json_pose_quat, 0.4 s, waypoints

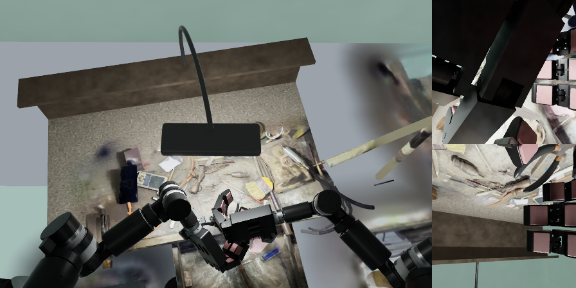R 417 -23 166, -2 42 -91, 36 85 39, 31, tips -27 91 161, -19 143 170, -40 140 125, -37 160 100. L 355 -7 119, 33 -3 -94, 42 90 12, 42, tips -23 -99 156, -30 -140 156, -36 -162 133, -36 -179 105. Camera 42 24 1452, 43 1 -90, 1 -100 -1
{"right": {"position": [0.417, -0.023, 0.166], "rotation": [0.051, -0.175, -0.960, -0.211], "gripper": 0.031, "thumb": [-0.027, 0.091, 0.161], "index": [-0.019, 0.143, 0.170], "middle": [-0.040, 0.140, 0.125], "ring": [-0.037, 0.160, 0.100]}, "left": {"position": [0.355, -0.007, 0.119], "rotation": [0.167, 0.222, 0.960, 0.022], "gripper": 0.042, "thumb": [-0.023, -0.099, 0.156], "index": [-0.030, -0.140, 0.156], "middle": [-0.036, -0.162, 0.133], "ring": [-0.036, -0.179, 0.105]}}

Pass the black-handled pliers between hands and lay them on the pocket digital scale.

{"right": {"rotation": [0.051, -0.176, -0.960, -0.211], "gripper": 0.030, "thumb": [-0.026, 0.091, 0.162], "index": [-0.020, 0.143, 0.170], "middle": [-0.040, 0.141, 0.126], "ring": [-0.037, 0.159, 0.100]}, "left": {"position": [0.359, -0.008, 0.120], "rotation": [0.166, 0.222, 0.961, 0.022], "middle": [-0.036, -0.161, 0.133], "ring": [-0.036, -0.178, 0.105]}}
